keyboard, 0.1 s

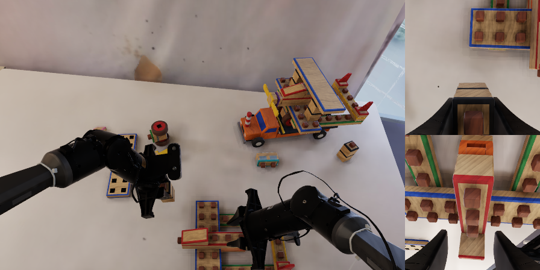R 72 631 198, -55 83 6, -2 6 -100, 39. L -92 590 291, 33 94 12, 6 10 -99, 31. Camera 733, 0 79 61, 100 0 0

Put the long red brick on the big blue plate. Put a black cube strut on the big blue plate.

R> d6 r9 s6 i2 e1 x1 L> d14 s2 k1 x31
